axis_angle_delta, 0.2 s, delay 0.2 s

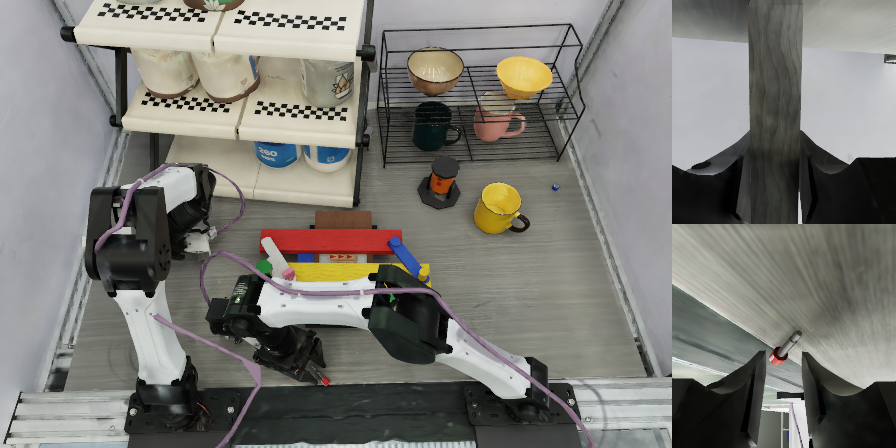R 66 70 22, -11 -22 -97, 89 -46 0, 28. L 299 443 87, -17 72 -67, -97 -25 -3, 28. Camera -193 21 953, 53 0 -85, -2 -100 -1

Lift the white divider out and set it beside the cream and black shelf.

right position: 0.1 -0.1 -0.5; rotation: -0.80 0.23 -0.55 0.7; gripper: 2.9
left position: 0.0 0.0 0.0; gripper: 0.0
